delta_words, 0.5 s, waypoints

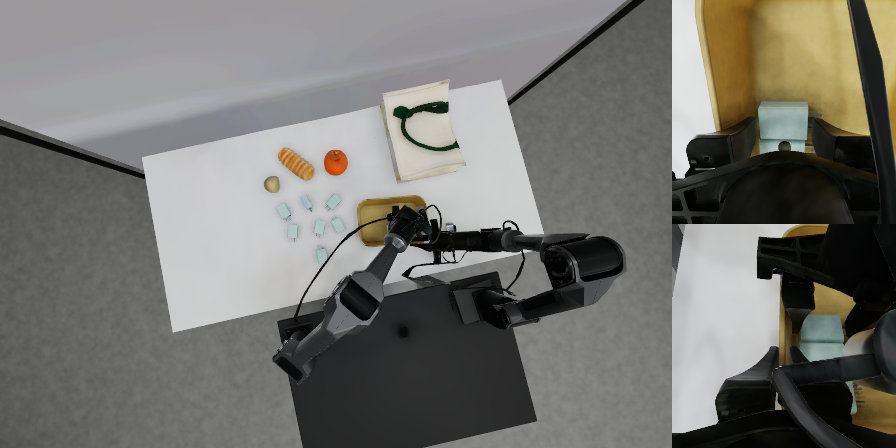R 258 832 -10, -79 61 -4, -9 -5 99, 8. L 198 859 30, 4 100 -8, -9 8 99, 54. Camera 895, -1 100 6, 100 1 0

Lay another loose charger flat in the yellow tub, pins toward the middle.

R right 0 close 6 L left 62 up 63 away 5 tipaway 2 ccw 8 tipleft 1 open 17
